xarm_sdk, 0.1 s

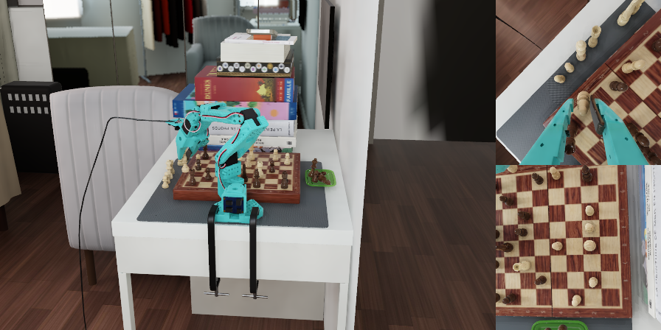R 132 140 79, 37 43 -82, 73 -68 -2, 11. Camera -1045 -149 492, 93 11 -34, 12 -99 -1
arm.set_servo_cartesian([132.4, 139.5, 78.7, -178.6, -34.6, 46.2])
arm.set_gripper_position(82)

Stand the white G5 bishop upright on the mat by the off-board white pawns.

arm.set_servo_cartesian([105.8, 166.4, 72.0, -178.6, -35.6, 55.1])
arm.set_gripper_position(0)
